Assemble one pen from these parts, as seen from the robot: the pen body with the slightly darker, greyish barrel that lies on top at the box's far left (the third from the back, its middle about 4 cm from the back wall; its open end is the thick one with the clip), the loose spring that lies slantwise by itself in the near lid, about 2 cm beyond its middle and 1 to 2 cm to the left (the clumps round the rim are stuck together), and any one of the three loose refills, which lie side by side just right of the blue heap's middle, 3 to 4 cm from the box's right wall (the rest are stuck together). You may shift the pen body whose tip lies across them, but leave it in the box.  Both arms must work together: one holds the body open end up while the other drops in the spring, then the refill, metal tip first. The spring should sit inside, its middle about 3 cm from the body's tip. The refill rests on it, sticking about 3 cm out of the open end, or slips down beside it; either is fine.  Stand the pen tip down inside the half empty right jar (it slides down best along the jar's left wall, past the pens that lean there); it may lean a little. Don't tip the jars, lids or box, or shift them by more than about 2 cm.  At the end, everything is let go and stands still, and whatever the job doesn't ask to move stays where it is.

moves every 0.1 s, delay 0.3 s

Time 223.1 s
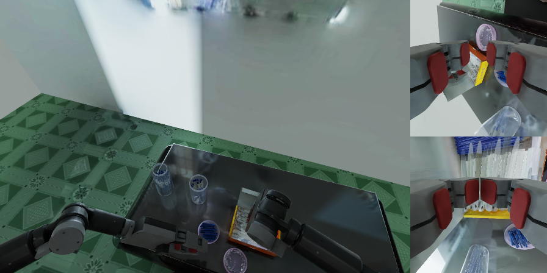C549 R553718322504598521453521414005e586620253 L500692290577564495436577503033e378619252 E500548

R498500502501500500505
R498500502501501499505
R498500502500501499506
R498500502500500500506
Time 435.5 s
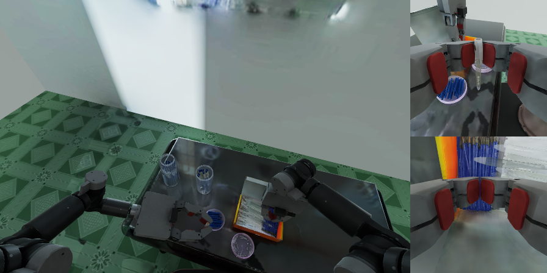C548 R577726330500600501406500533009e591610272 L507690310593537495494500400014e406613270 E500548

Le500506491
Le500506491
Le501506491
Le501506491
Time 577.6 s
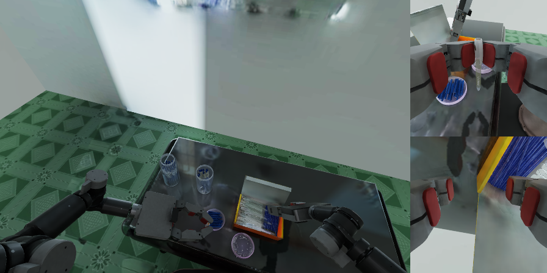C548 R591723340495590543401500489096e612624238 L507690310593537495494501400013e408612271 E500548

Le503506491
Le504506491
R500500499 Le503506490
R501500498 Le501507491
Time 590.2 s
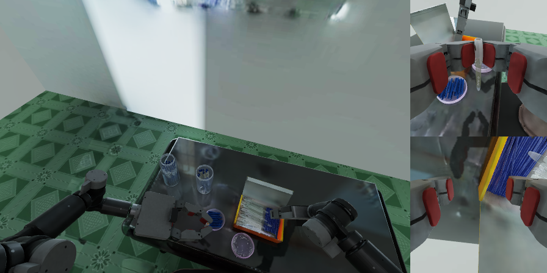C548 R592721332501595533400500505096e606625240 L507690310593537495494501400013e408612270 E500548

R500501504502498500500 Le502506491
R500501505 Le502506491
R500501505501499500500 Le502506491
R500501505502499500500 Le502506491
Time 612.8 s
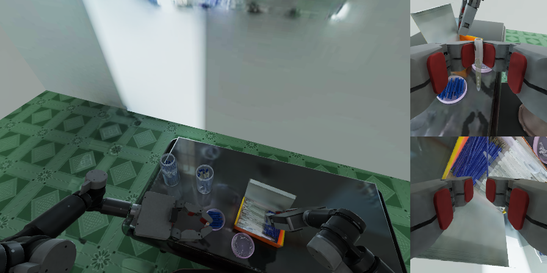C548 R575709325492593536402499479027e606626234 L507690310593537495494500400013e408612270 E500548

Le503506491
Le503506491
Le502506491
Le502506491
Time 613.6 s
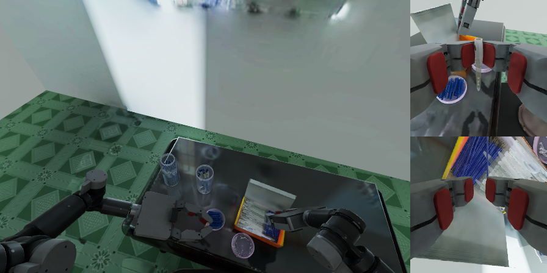C548 R575709325492593536402499479031e606626234 L507690309593537495494501400013e408612270 E500548

Le502506491
Le502506491
Le502506491
Le502506491
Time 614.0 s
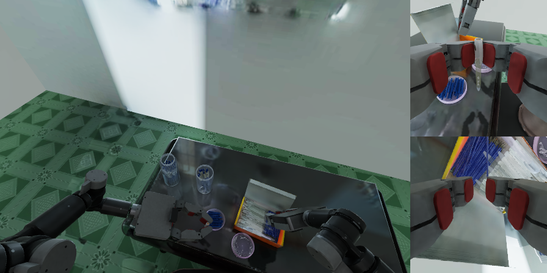C548 R575709325492593536402499479030e606626234 L507690310593537495494500400013e408612270 E500548

Le503506491
Le503506491
Le502506491
Le502506491
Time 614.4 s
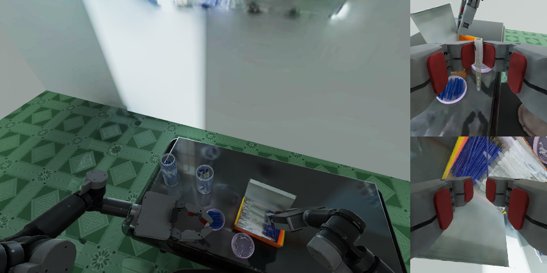C548 R575709325492593536402499479028e606626234 L507690309593537495494501400013e408612270 E500548

Le502506491
Le503506491
Le503506491
Le502506491
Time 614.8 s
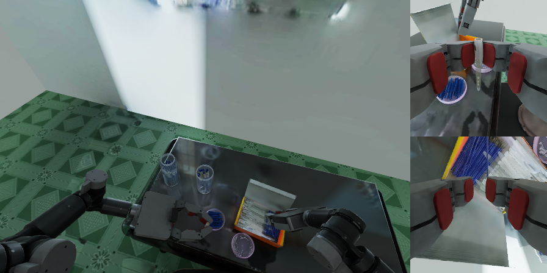C548 R575709325492593536402499479030e606626234 L507690309593537495494501400013e408612270 E500548

Le502506491
Le502506491
Le502506491
Le503506491
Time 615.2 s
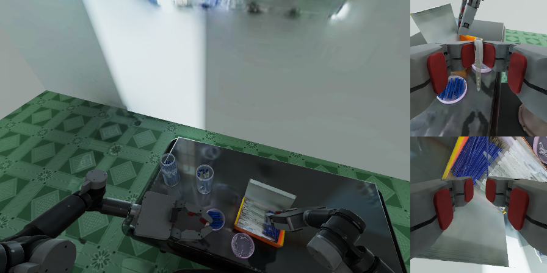C548 R575709325492593536402499479029e606626234 L507690310593537495494500400013e408612270 E500548

Le503506491
Le502506491
Le502506491
Le502506491
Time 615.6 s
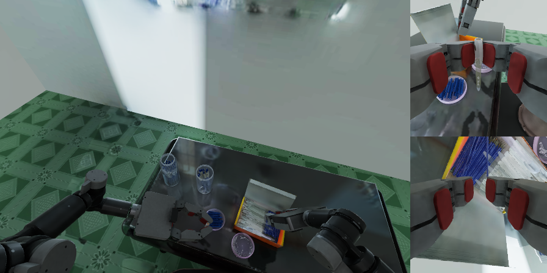C548 R575709325492593536402499479029e606626234 L507690310593537495494500400013e408612270 E500548

Le502506491
Le503506491
Le503506491
Le502506491
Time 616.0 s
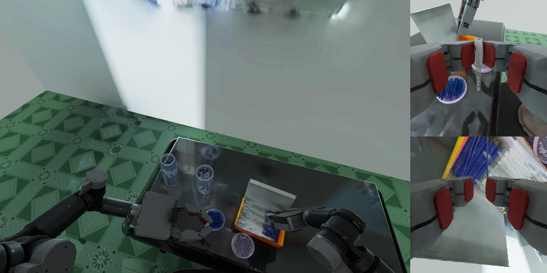C548 R575709325492593536402499479030e606626234 L507690309593537495494501400013e408612270 E500548

Le502506491
Le502506491
Le502506491
Le503506491
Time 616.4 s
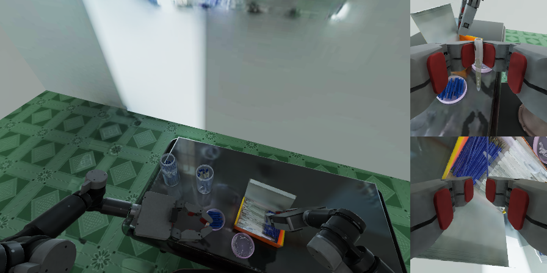C548 R575709325492593536402499479030e606626234 L507690310593537495494500400013e408612270 E500548

Le503506491
Le502506491
Le502506491
Le502506491
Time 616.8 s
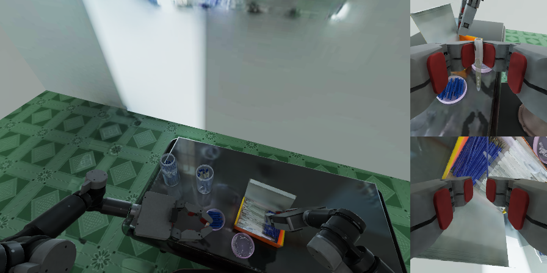C548 R575709325492593536402499479027e606626234 L507690310593537495494500400013e408612270 E500548

Le503506491
Le503506491
Le502506491
Le502506491
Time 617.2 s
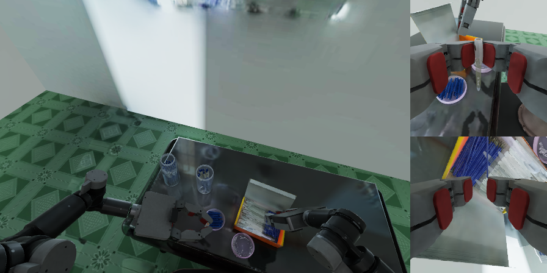C548 R575709325492593536402499479029e606626234 L507690309593537495494500400013e408612270 E500548

Le502506491
Le502506491
Le503506491
Le503506491
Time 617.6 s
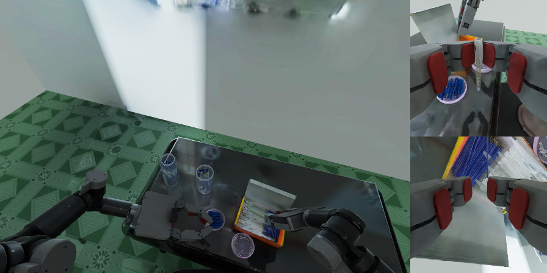C548 R575709325492593536402499479027e606626234 L507690309593537495494501400013e408612270 E500548

Le502506491
Le502506491
Le502506491
Le502506491
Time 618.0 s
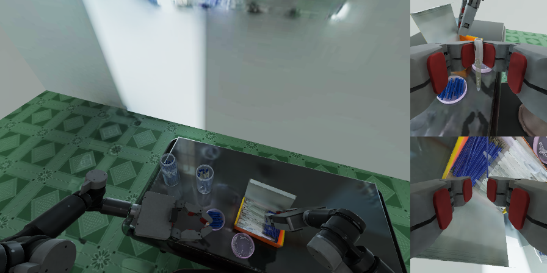C548 R575709325492593536402499479028e606626234 L507690310593537495494500400013e408612270 E500548

Le503506491
Le503506491
Le502506491
Le502506491
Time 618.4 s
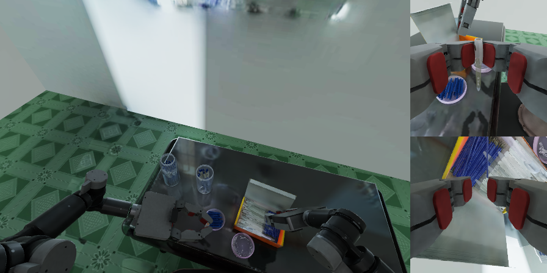C548 R575709325492593536402499479027e606626234 L507690310593537495494500400013e408612270 E500548

Le502506491
Le502506491
Le502506491
Le503506491
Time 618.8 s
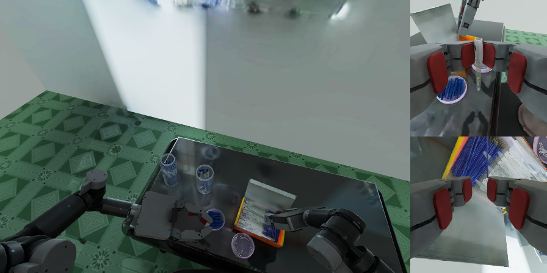C548 R575709325492593536402499479027e606626234 L507690309593537495494501400013e408612270 E500548

Le503506491
Le502506491
Le502506491
Le502506491
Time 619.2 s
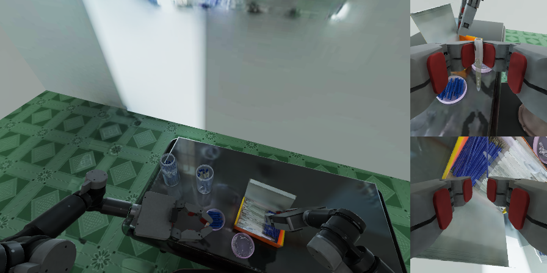C548 R575709325492593536402499479026e606626234 L507690310593537495494500400013e408612270 E500548

Le503506491
Le503506491
Le502506491
Le502506491
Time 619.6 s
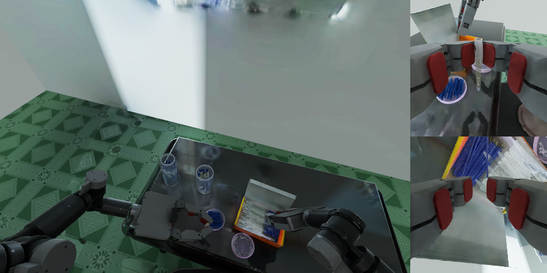C548 R575709325492593536402499479027e606626234 L507690310593537495494500400013e408612270 E500548

Le502506491
Le502506491
R500501499499500500505 Le503506491
Le503506491
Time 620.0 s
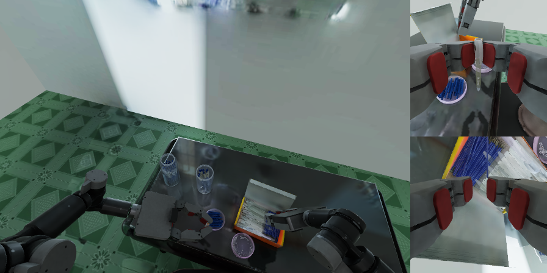C548 R575709325492593536402499479027e606626234 L507690309593537495494501400013e408612270 E500548

Le502506491
Le502506491
Le502506491
Le502506491
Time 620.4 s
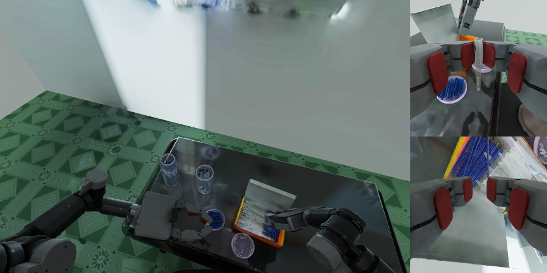C548 R575709325492593536402500479028e606626234 L507690310593537495494500400013e408612270 E500548

Le502506491
Le503506491
Le503506491
Le502506491
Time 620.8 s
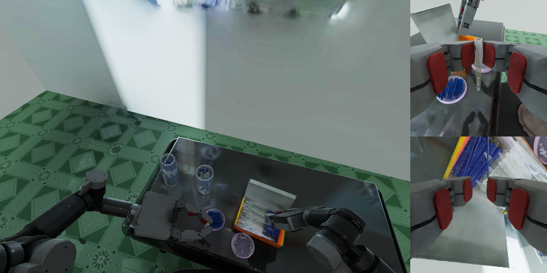C548 R575710325492593536402500479026e606626234 L507690309593537495494501400013e408612270 E500548

Le502506491
Le502506491
R500500500500500500505 Le502506491
Le503506491
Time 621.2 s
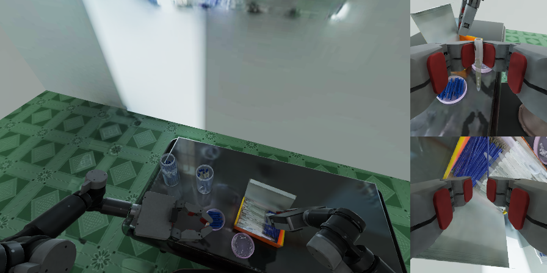C548 R575710325492593536402500479026e606626234 L507690310593537495494500400013e408612270 E500548

Le503506491
Le502506491
R500500501501500500505 Le502506491
Le502506491
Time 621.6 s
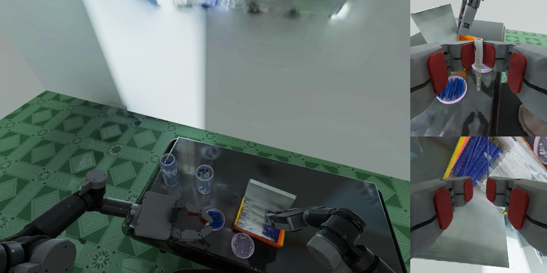C548 R575710325492593536402500479025e606626234 L507690310593537495494500400013e408612270 E500548

Le502506491
Le503506491
Le503506491
Le502506491
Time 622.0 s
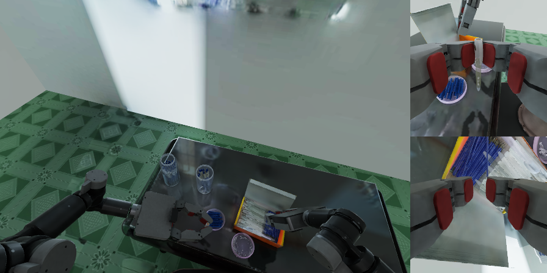C548 R575710325492593536402499479027e606626234 L507690309593537495494501400013e408612270 E500548

Le502506491
Le502506491
Le502506491
Le502506491
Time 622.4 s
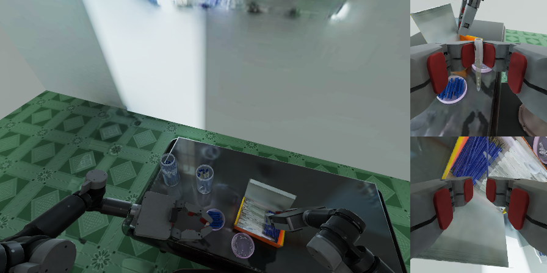C548 R575710325492593536402499479026e607626234 L507690310593537495494500400013e408612270 E500548

Le503506491
Le503506491
Le502506491
Le502506491
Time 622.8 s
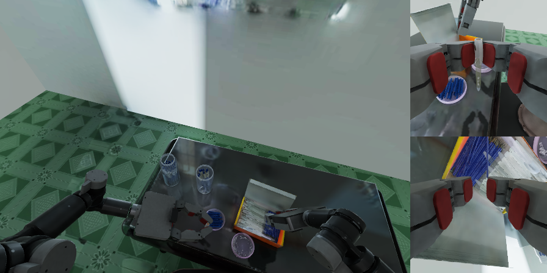C548 R575710325492593536402499479026e607626234 L507690310593537495494500400013e408612270 E500548

Le502506491
Le502506491
R500500500500500500505 Le502506491
Le503506491
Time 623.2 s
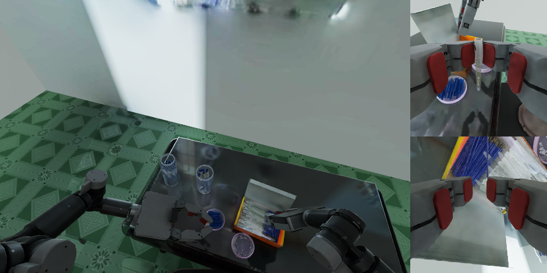C548 R575710325492593536402499479028e607626234 L507690310593537495494500400013e408612270 E500548

Le503506491
Le502506491
Le502506491
Le502506491
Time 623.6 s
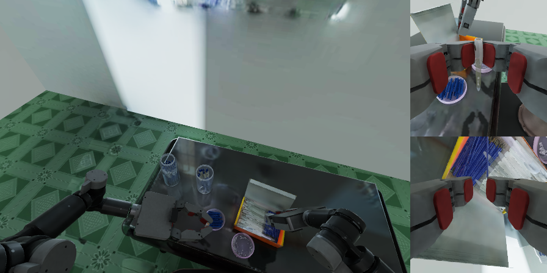C548 R575710325492593536402499479027e607626234 L507690310593537495494500400013e408612270 E500548

Le502506491
Le502506491
R500500500500500500505 Le503506491
Le503506491
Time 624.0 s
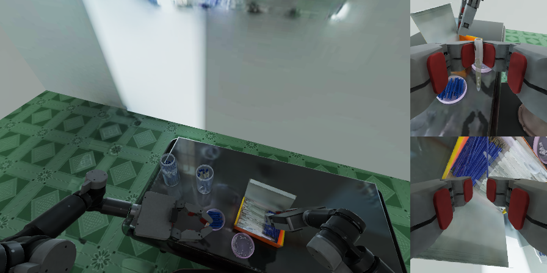C548 R575710325492593536402499479026e607626234 L507690309593537495494501400013e408612270 E500548

Le502506491
Le502506491
R500500500500500500505 Le502506491
Le502506491
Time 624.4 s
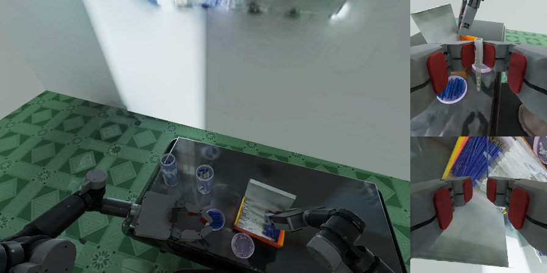C548 R575710325492593536402499479028e607626234 L507690310593537495494500400013e408612270 E500548

Le502506491
Le503506491
R500500500500500500505 Le503506491
Le502506491
